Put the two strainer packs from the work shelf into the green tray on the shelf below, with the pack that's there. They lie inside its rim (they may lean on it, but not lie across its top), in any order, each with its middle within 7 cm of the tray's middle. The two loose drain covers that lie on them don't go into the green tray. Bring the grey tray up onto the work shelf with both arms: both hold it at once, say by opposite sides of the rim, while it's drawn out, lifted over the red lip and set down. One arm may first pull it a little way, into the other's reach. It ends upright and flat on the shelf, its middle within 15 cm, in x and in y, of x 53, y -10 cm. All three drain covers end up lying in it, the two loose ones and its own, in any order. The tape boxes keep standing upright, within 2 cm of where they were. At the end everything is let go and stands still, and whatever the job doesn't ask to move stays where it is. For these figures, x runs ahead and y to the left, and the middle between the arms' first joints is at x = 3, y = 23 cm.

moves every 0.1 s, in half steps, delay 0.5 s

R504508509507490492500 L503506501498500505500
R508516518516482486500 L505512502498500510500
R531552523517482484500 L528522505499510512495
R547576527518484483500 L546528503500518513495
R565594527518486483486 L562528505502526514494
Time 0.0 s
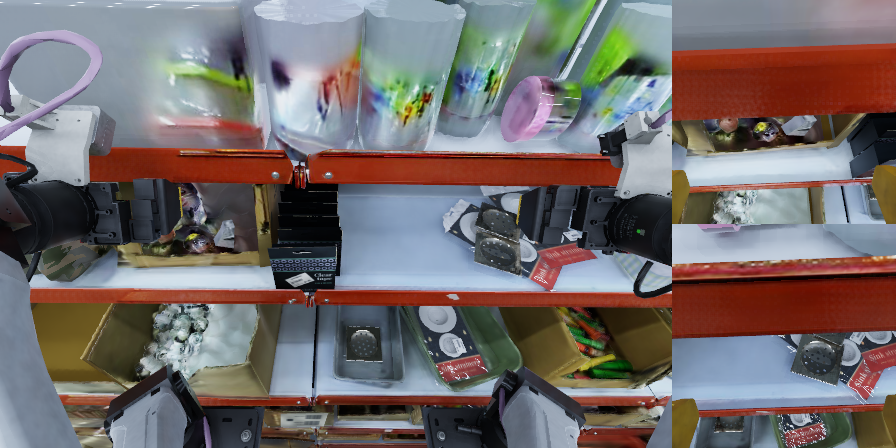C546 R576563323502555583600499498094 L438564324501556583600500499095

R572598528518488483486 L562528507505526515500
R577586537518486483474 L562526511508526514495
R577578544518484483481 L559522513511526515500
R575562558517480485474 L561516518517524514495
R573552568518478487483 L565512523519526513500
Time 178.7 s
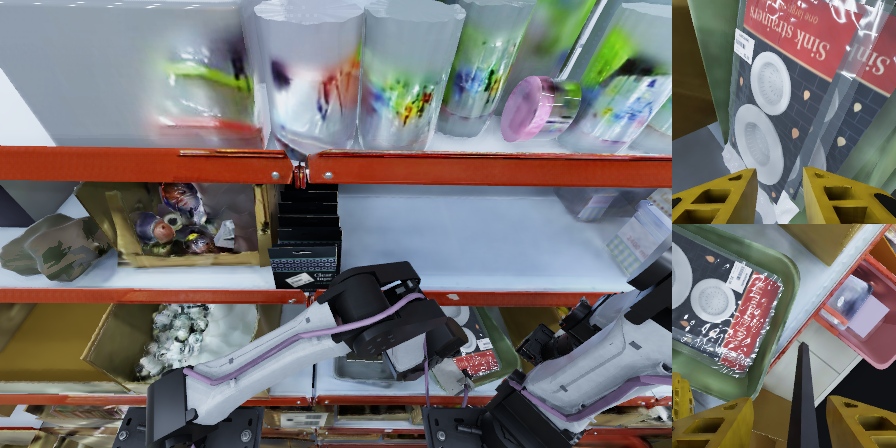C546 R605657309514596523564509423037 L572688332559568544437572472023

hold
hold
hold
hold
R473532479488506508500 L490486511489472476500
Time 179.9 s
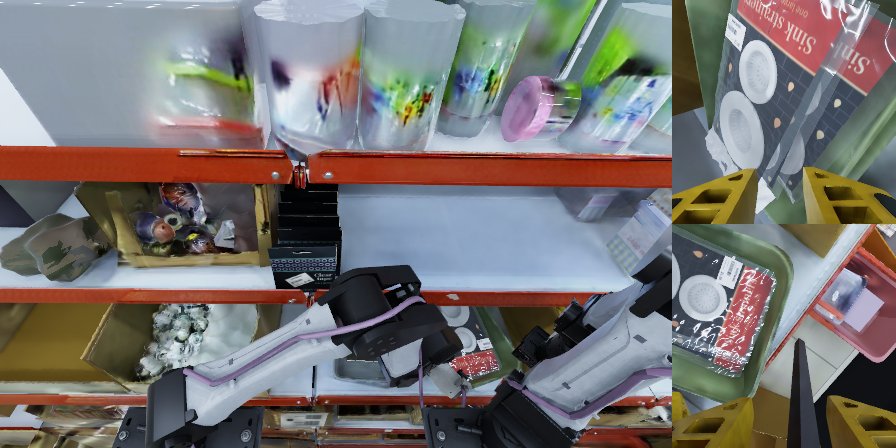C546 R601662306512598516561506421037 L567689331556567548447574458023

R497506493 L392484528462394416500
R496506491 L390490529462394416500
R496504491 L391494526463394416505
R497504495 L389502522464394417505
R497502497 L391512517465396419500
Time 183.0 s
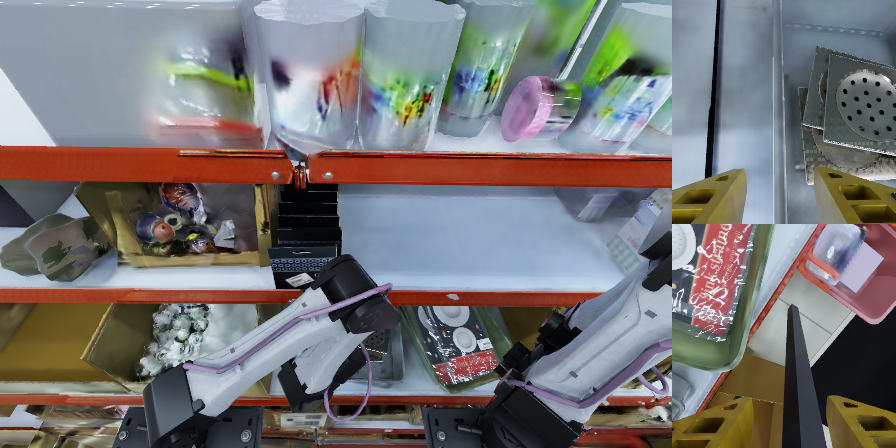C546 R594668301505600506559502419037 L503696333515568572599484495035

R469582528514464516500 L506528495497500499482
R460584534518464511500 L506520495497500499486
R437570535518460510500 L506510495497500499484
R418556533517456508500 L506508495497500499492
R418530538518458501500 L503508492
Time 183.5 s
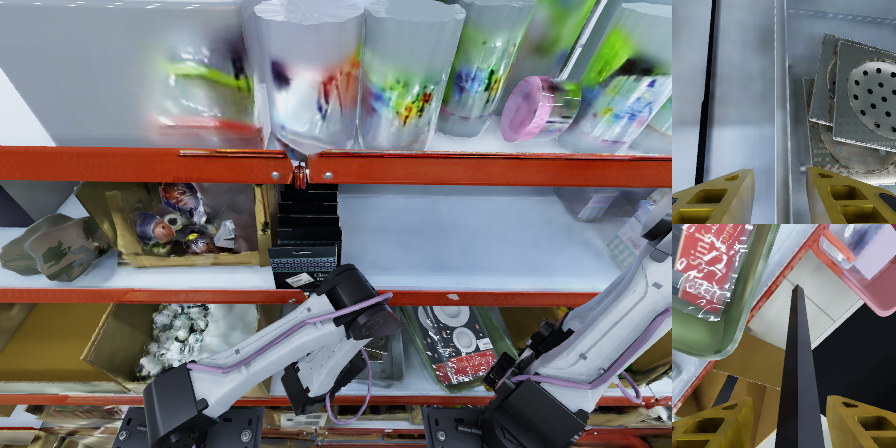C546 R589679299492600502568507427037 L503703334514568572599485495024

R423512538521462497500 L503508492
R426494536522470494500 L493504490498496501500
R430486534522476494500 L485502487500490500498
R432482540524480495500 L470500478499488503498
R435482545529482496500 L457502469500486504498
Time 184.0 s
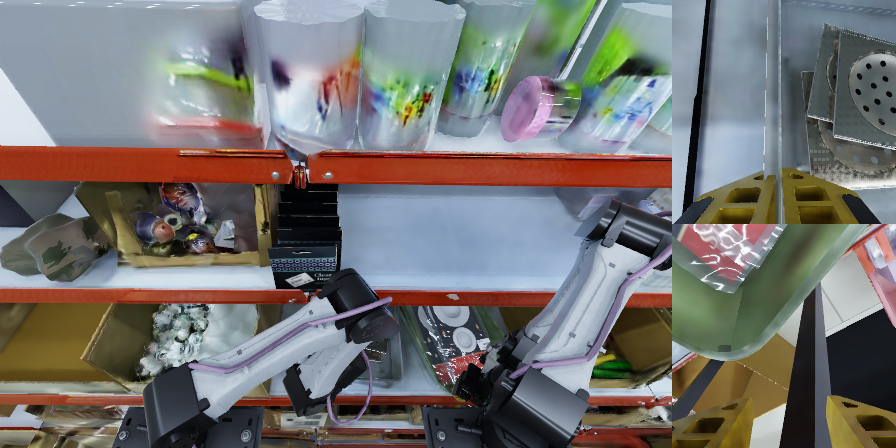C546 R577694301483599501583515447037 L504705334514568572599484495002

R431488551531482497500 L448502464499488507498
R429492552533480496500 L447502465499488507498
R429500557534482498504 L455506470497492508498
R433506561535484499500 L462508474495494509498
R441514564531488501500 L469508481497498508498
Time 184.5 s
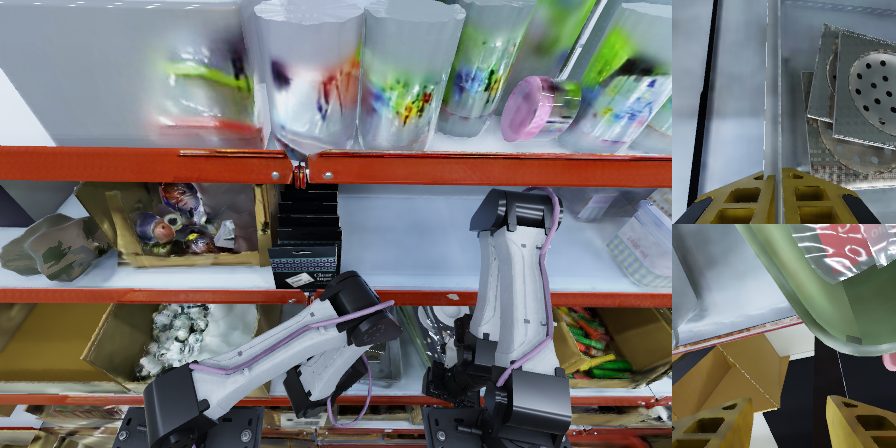C546 R562694306486599508595515475037 L503705333512568573599485498002

R446518564529490502500 L473508484495498509498
R459516550523494503500 L475506485495498509498
R469516534516496501500 L475508485496500511498
R484510518509498500500 L476508487496500511498
R492504512507500501500 L478506486496500511498
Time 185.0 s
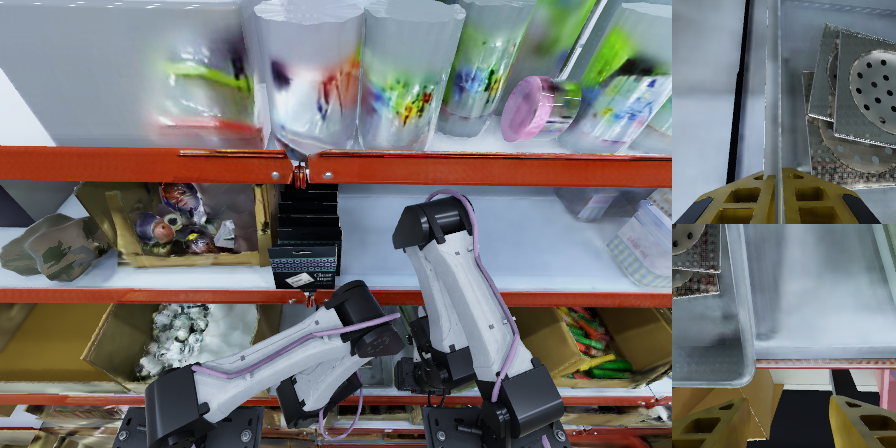C546 R547694314485596523599516497040 L497705328508568573599486502002

R497500508 L479506488495500509498
R498500505 L482506490497500508498
R498500505 L486506493496500506498
R498500505 L489506496498500505498
R498500505 L489506496498500505498
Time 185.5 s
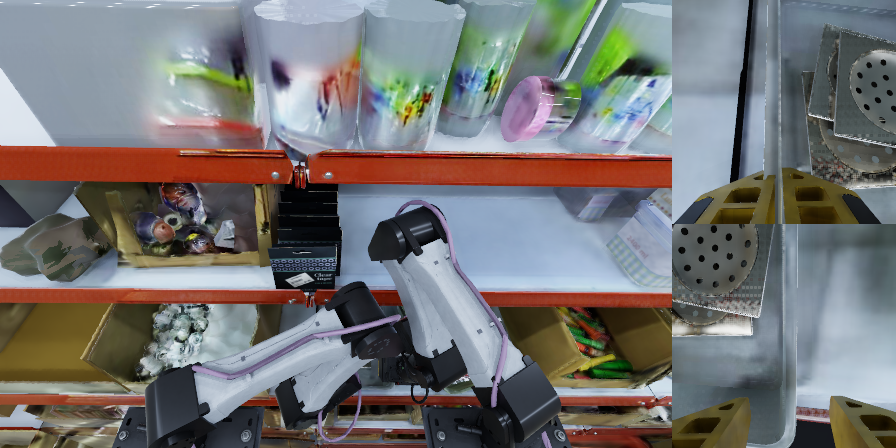C546 R540697321482593532598517504040 L497705328508567573599486503002

R497500503 L491506495498500505498
R497500503 L491506495498500505498
L491504495498500505498
L492504497498502505498
L492504497498502505498
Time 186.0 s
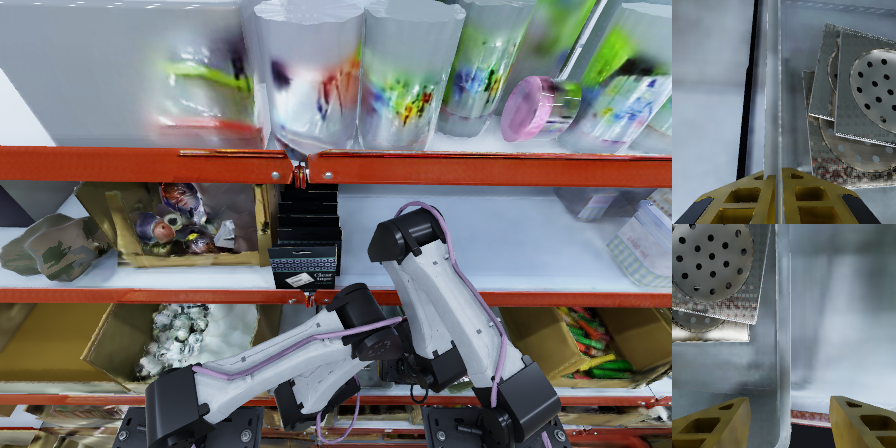C546 R540697322482593533598518504040 L496705327507568573599486503002

L492504497498502505498
L492504497498502505498
L492504497498502505498
L492504497
L494504496
L494504496
L494504496
L494504496
L494504496
L494504496
L494504496
R509516487490502492500 L497504497
R517532475480504485500 L497504497
R505542491483504488500 L497504497
R494542505490504492500 L499504498
R492542506495502494489
R497540495495500494489
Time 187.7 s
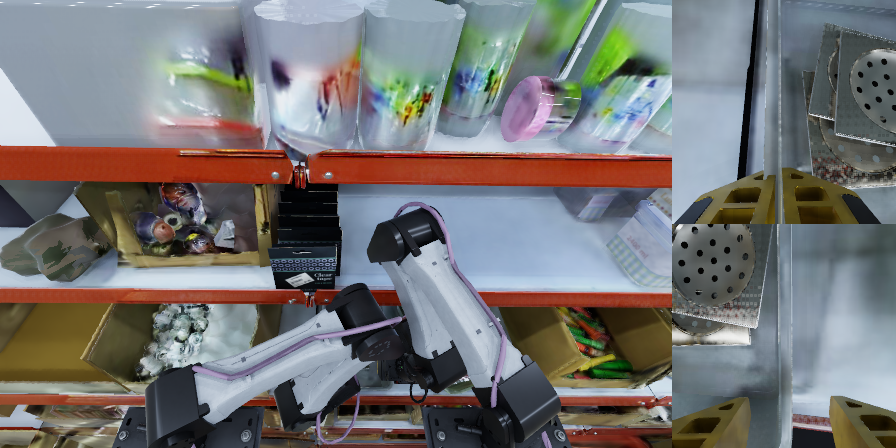C546 R539697322482592534598518504040 L496705327507568573599487503002

R506532484493500494486 L500504500
R509524485493502494492 L502502499
R507512492496502495481 L503502501
R506506495497502497485 L504504500
R507504492497502497486 L503502501
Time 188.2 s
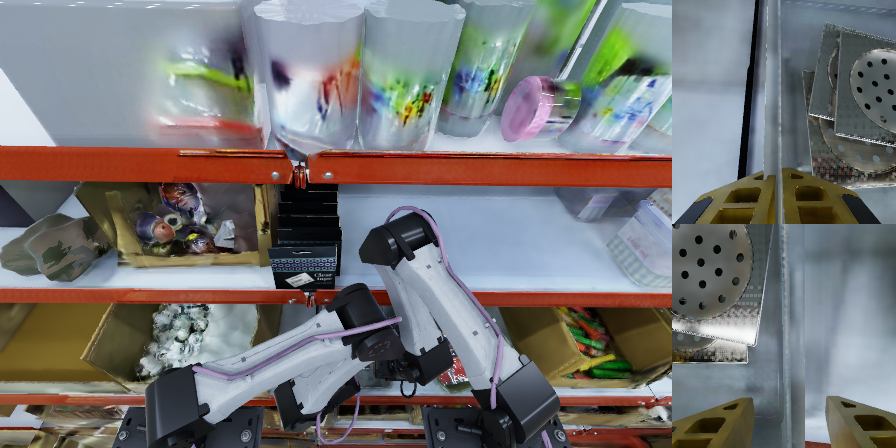C546 R537704325485594532599514503033 L495705327507568573599487503002

R509504491497502497494 L504502500
R512504492497500495500 L505502502
R512504492497500495500 L505502502
R506496493499496498500 L497496499499494503498
R500486496502494504499 L491488495501488502498
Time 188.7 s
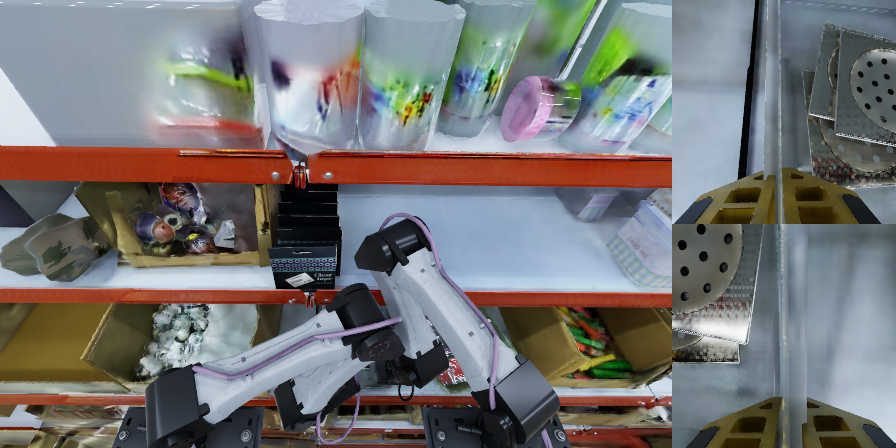C546 R536707324486594530599514503004 L495705327507568573599487503002

R502472486499492503499 L482472484501482502498
R504458476496490502499 L473456475500478500498
R503440468496488500499 L461438467502474499498
R503432454489488496499 L451432454499472498498
R503428448488488492499 L447428447497474497498
R500424456491486491499 L440424455500472500498
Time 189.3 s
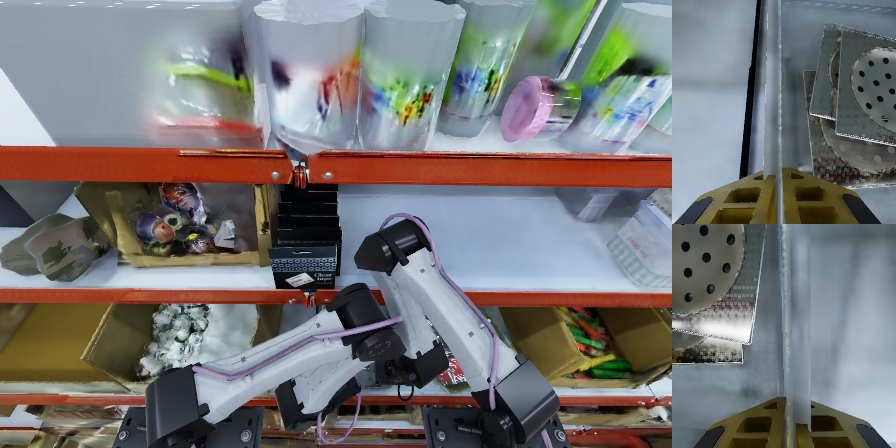C546 R536707324485594530599515503002 L495705326505568573599488504002

R498424466496486491499 L441422463503474503498
R501426469498486490499 L446424468506474504498
R505432472498488492499 L457428473507478501498
R505434478501490493499 L470432478507482501498
R502444486503492497499 L483442486508488498498
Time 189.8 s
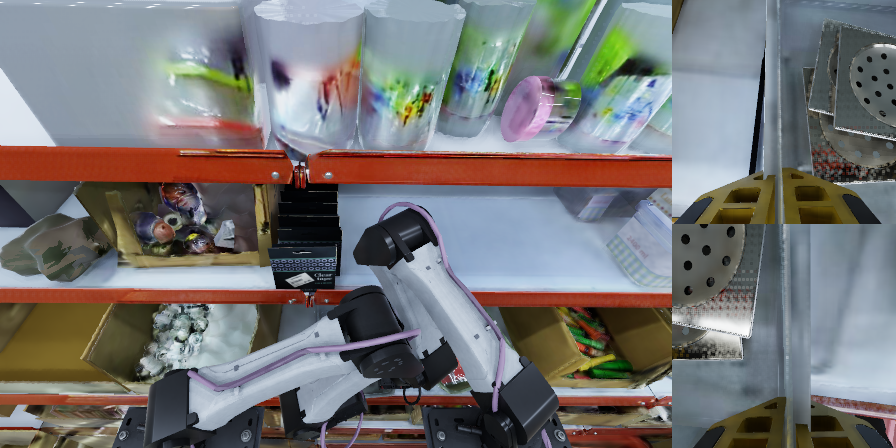C546 R535697318482595525598516508002 L494695318502571571599488509002

R497452495506492499499 L492452493508492494498
R499470498504494500499 L495470498506492495498
R498480501504496500499 L494478501506494495498
R498486501 L495484503505494496498
R500486500 L495486503505494496498
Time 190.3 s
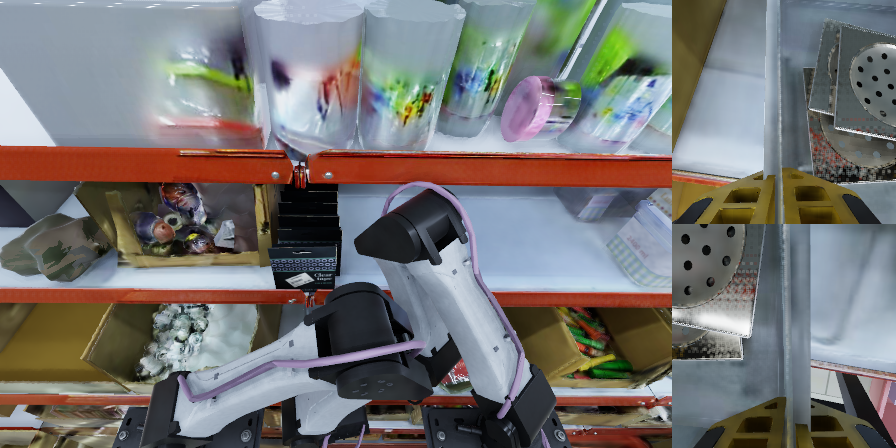C546 R532684314481595523598515515002 L491682311497571570598488517002

R501486502 L495486503505494496498
R501486502 L495486503505494496498
R500488500 L495486503505494496498
R498492501 L495490503505496496498
L495496503502496495498
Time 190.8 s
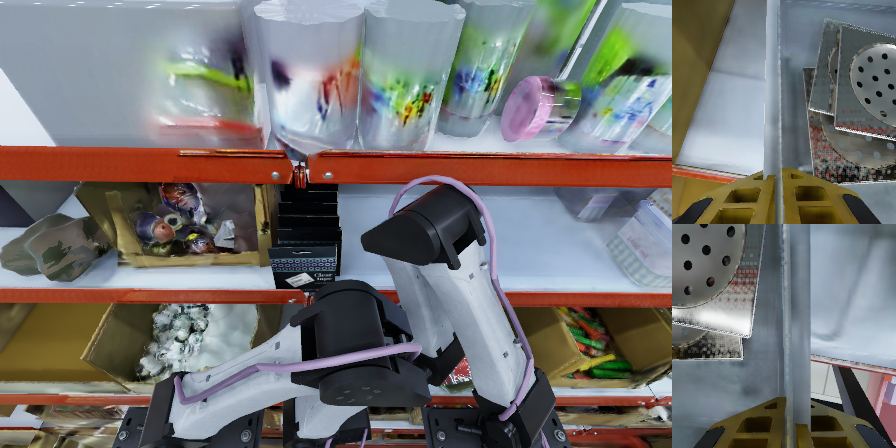C546 R532681313481595524598515516002 L491679310496570571598487518002

hold
R503502497
R503502497
R503502497
R505502496
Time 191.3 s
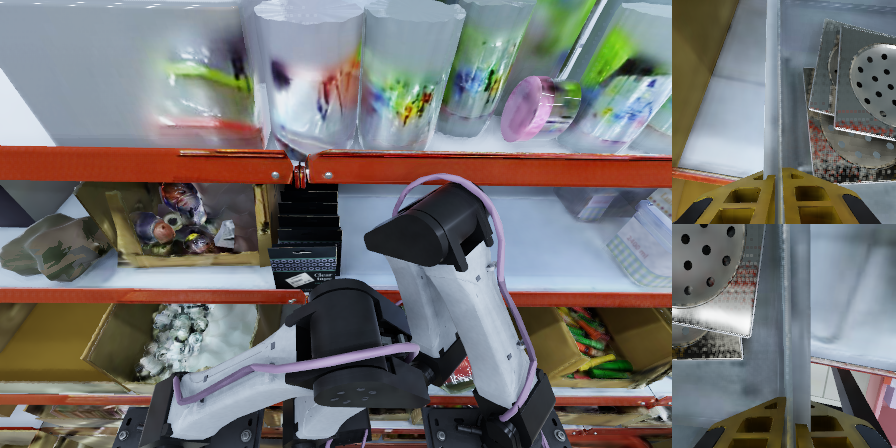C546 R531679314481595526597515517002 L491677311496569572597487518002

R505502496
R503502497
R503502497
R514500483493498494499 L484494494498494505498
R524498467486498489499 L466486489497490512498
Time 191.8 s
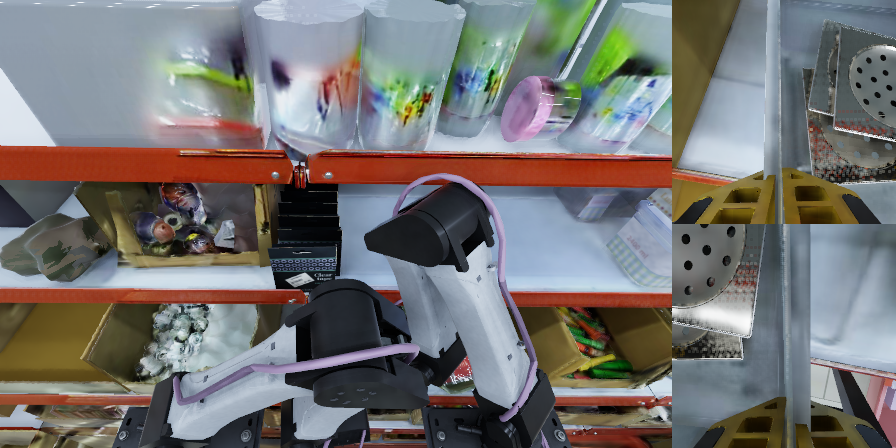C546 R531679314481595526597515518002 L490677311496569573597486518002

R526482460483496488499 L466470483496490515498
R529472454483496486499 L464458479496490515498
R530464451483496486499 L466450478496492515498
R528466452481496487499 L463450477494492516498
R526468451481498487499 L464452479492492517498
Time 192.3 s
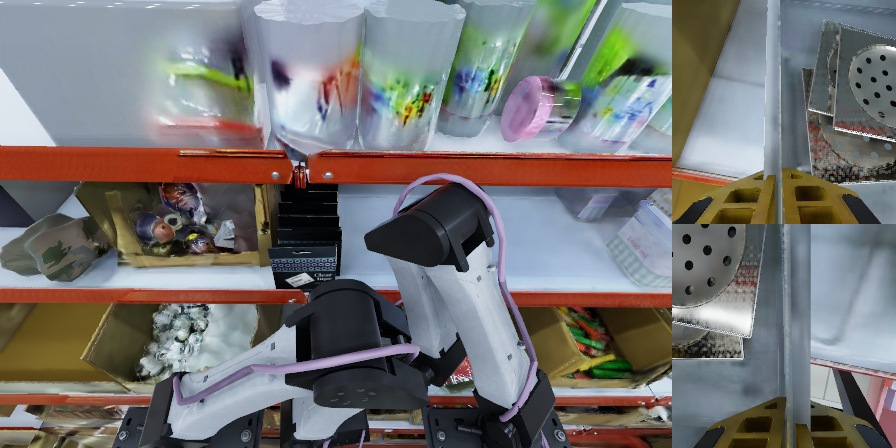C546 R531678314480595526597516518002 L490677310496569573597485519002

R526470451478498486499 L463454477492492517498
R526472451478498486499 L465456476490492518498
R528474450475498485499 L465458476489492518498
R518472459479498488499 L474458477487494515498
R509468467482498490499 L480458476487494510498
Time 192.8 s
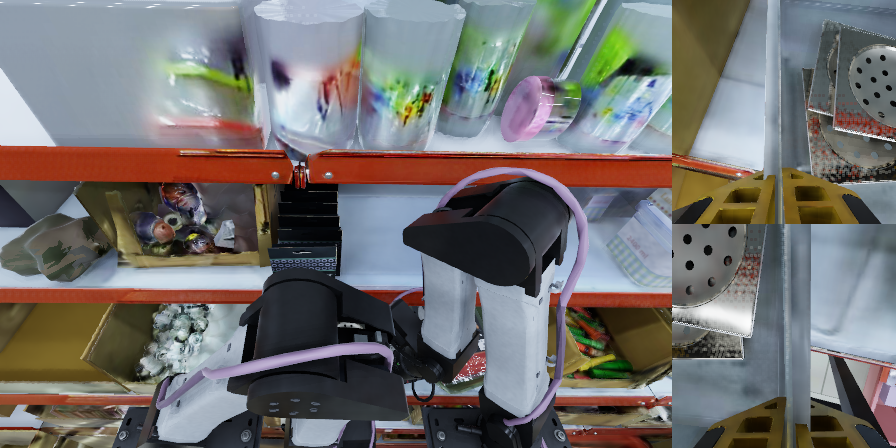C546 R531669312479595524596516521002 L491668307494569572596485522002

R504466470483498492499 L485458476486496508498
R496462478487496495499 L494458477486496504498
R498462472486498493499 L494458472484496503498
R499462470483498492499 L495458469482498504498
R499462465482498490499 L494460468480498505498
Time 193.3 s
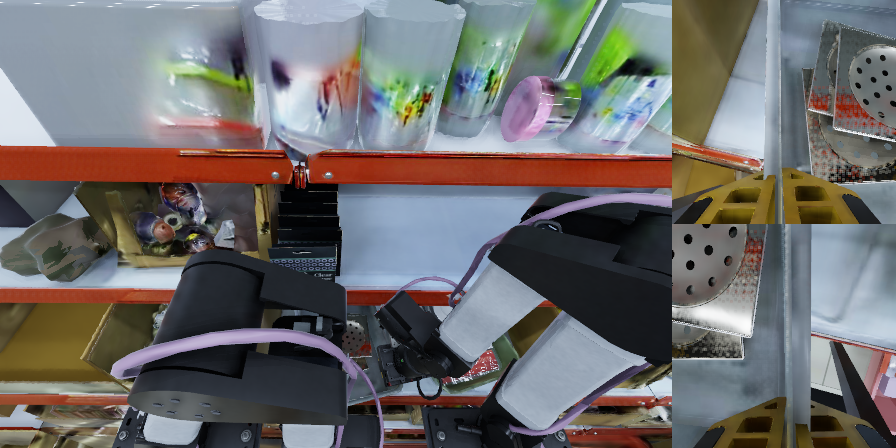C546 R530661309478595521596517522002 L490659304493572569596486524002

R500462462482500490499 L491462467480498505498
R501464460482500489499 L491464467480500505498
R502464457480502489499 L490464465480502505498
R502464455480504489499 L492464464480504505498
R502464453480506489499 L492464464480506505498
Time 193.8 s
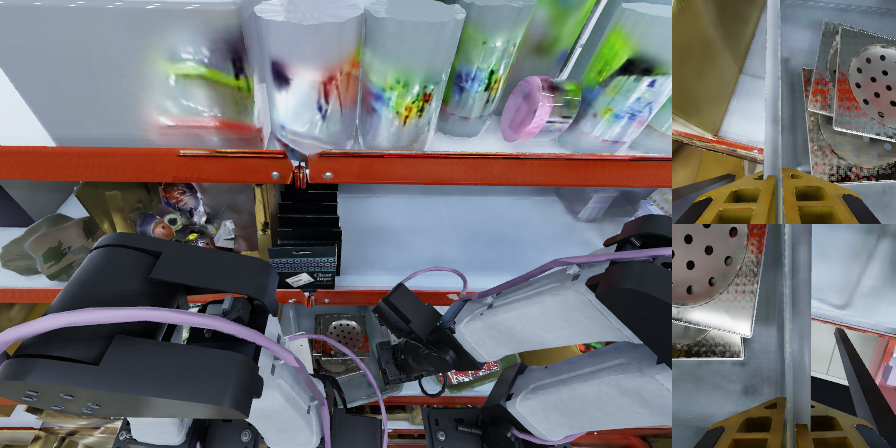C546 R529654306477596516596519522002 L488651301492575566596489525002

R503462448480508489499 L492464464482508504498
R504462446479510488499 L494464463482510504498
R506460440479512488499 L493464461481512502498
R506458436479514488499 L495462460481514502498
R509456432481516487499 L497462460483516501499
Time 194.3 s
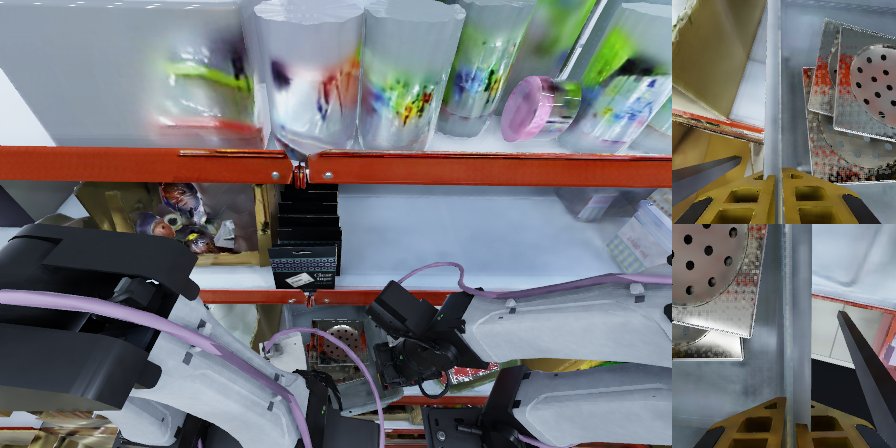C546 R527648300479597510596519520002 L487645296493580559596490525002

R510454430481518487499 L501462458482518499498
R514450430481520487499 L505460458486520498498
R515446432483520486499 L507458462487520495499
R522444437484522485499 L511456466489518494499
R526442442487524486499 L513454470492518493498
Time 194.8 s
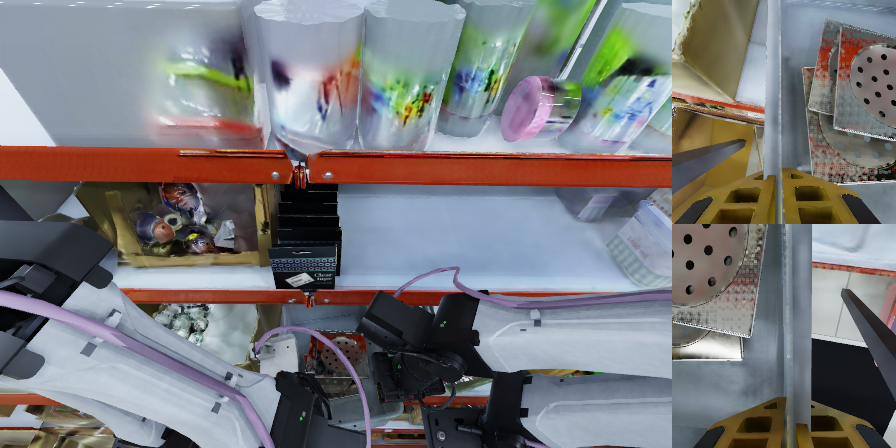C546 R526642292481598503597519512002 L485640290498585553598490520002

R538440449490528483499 L518452476497518493498
R547438454492532477499 L519450480498518492498
R546436461494530478499 L522448486499516489498
R542434467496526482499 L524448489501516488498
R546430477501528482499 L529442496504516485498
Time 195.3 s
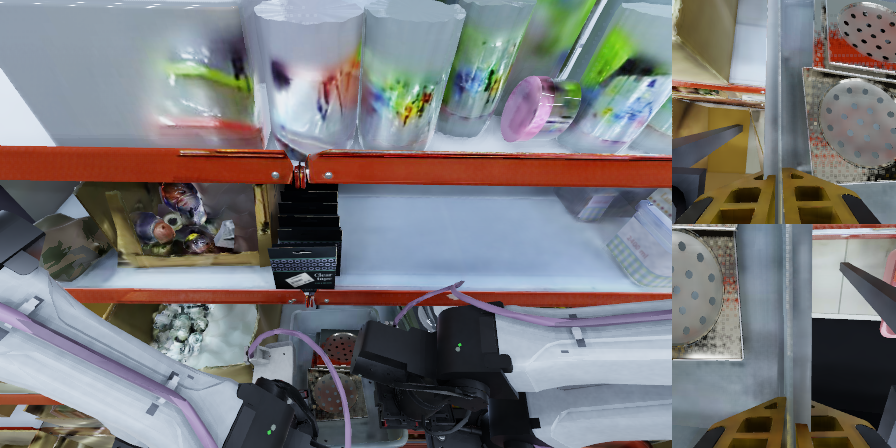C546 R526636281484599499599516501002 L485635284506588547599488510002

R553426482504528480499 L535438499508516483498
R557414489508528483499 L544428509511520480498
R560404497510528484499 L551418516512522477498
R557396514514528492499 L554408537513520476498
R554394526517528494499 L557402553516518477498
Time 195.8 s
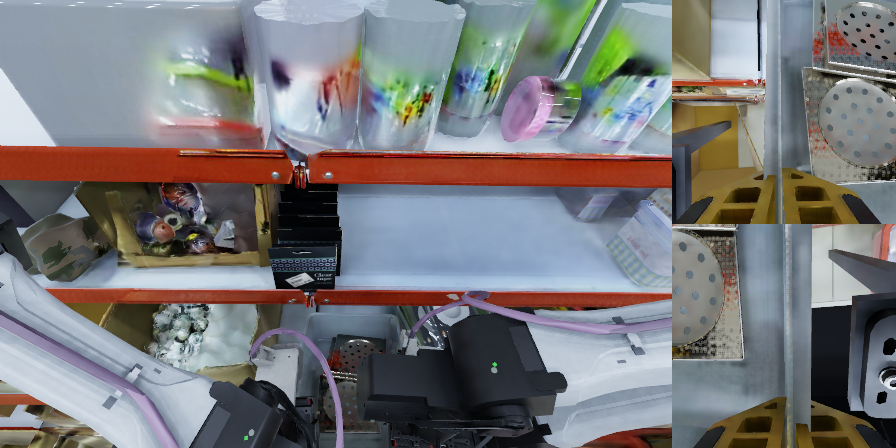C546 R529628274489599498599511491002 L489629280516588544598482500002

R557402553526516495499 L569398569526532484498
R560408574532506494499 L583394576532546488498
R554422583532506498499 L575402591533536489498
R545432583528508505499 L564410596529524491498
R533446582527498505499 L566418591530524493498
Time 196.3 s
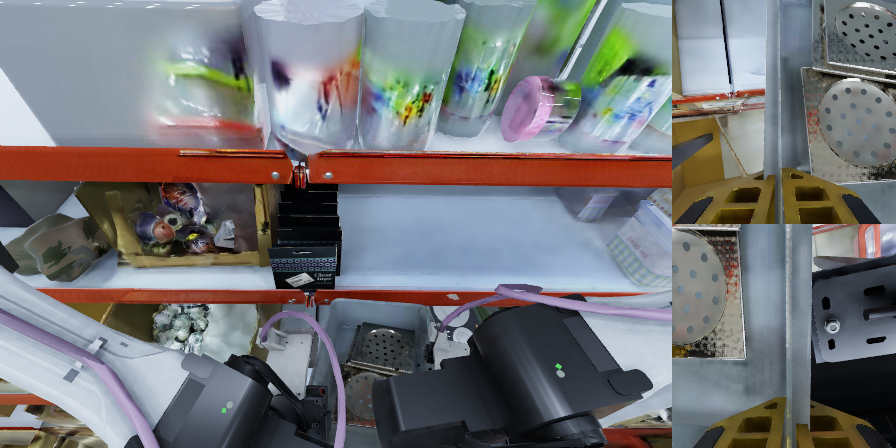C546 R535615272494600505598506480002 L496619283528584546596474488002

R528452580525490506499 L571422588530526493498
R525462574524488504499 L569430583529524491498
R521468570522488505499 L564436578529522491498
R515476566520486506499 L559446572525520493498
R513480562518486505499 L559450567523518494498
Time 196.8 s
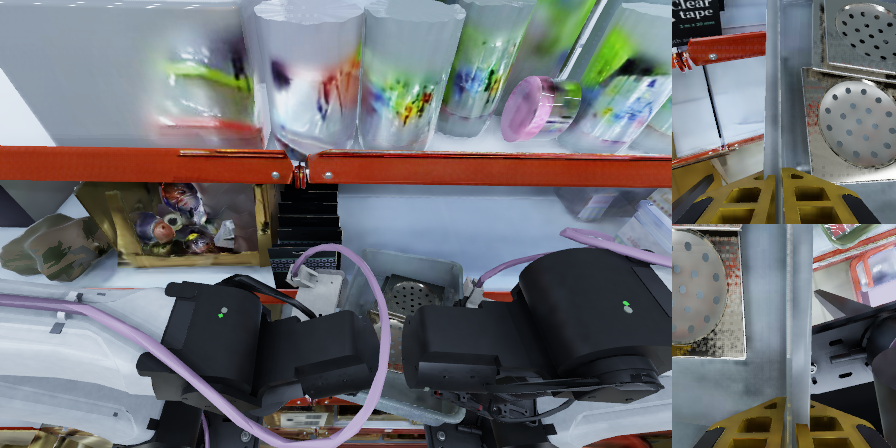C546 R541606285496598519595510470002 L504608301534577554594476474002

R519482560515492504499 L556456565522516494498
R524482557514496502499 L551460563520514495498
R523480546514504502499 L538462555518510496498
R526478537512512503499 L528464547517508499498
R516474526512510503499 L518462534515506500498
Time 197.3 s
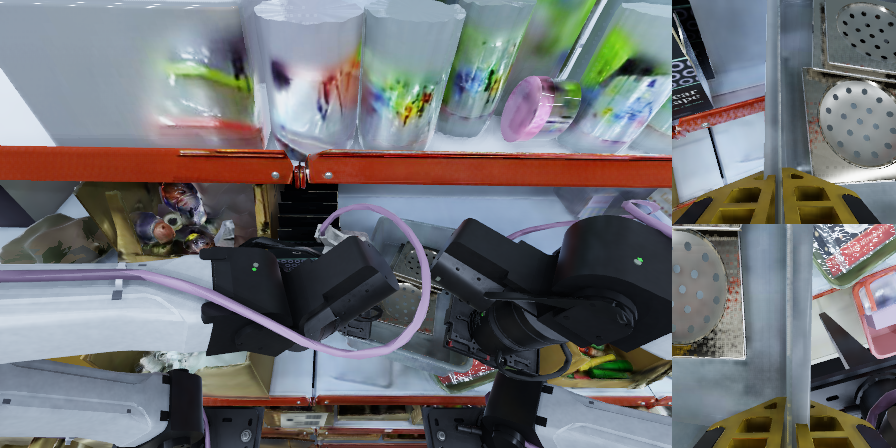C546 R548605298497596527594513467002 L511606316536573558593480468002

R509472520512508503499 L513460527515506500498
R504470518512508501499 L506458523515504500498
R503470516512508501499 L506458522517504499498
R503470516512508501499 L506458522517504499498
R505470515513508500499 L506458522516504497498
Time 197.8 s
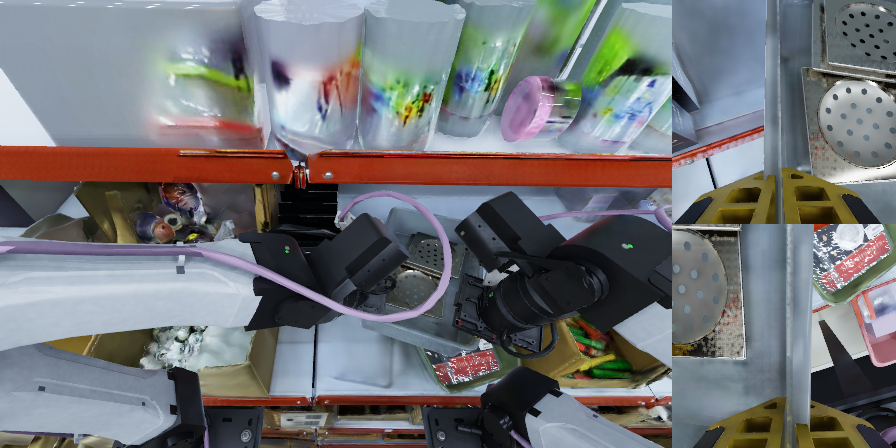C546 R553607305497596528593513465002 L517608324537572558592481466002

R505470515512508501499 L507458519514504498498
R504472514512506501499 L506464517514504498498
R504480509507506501499 L505472511510502498498
R502490504504504500499 L503482505508502498498
L501490502
